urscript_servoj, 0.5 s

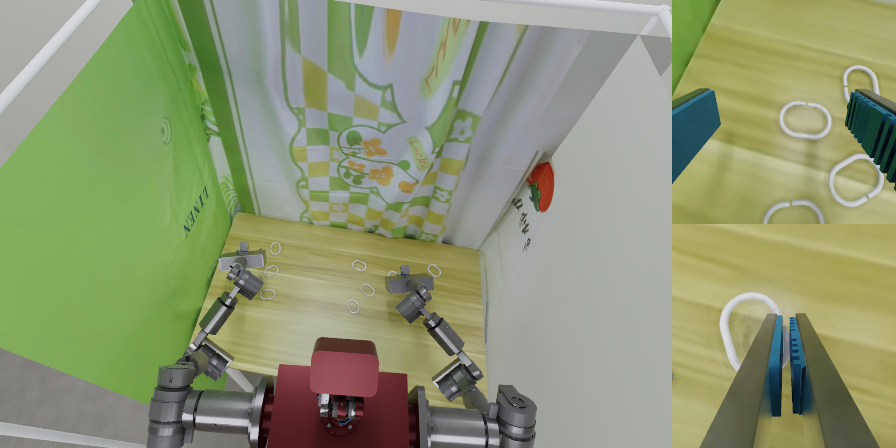R joints 135 -93 44 78 10 -84 -143, 522 -196 49, 55 9 -83, 16 -99 0, 4. L joints -110 -83 121 -103 9 86 -41, 562 360 83, 63 10 -77, 17 -99 1, 73. Camera -97 14 1341, 54 3 -84, 7 -100 1
servoj([2.3487, -1.6175, 0.7763, 1.3602, 0.1682, -1.4604, -2.4979]) # right
rq_move(241) # right
servoj([-1.9195, -1.4407, 2.1165, -1.7990, 0.1572, 1.5024, -0.7108]) # left
rq_move(2) # left

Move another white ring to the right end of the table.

servoj([2.2752, -1.5997, 0.8940, 1.3355, -0.0439, -1.5176, -2.2916]) # right
rq_move(255) # right
rq_move(1) # left
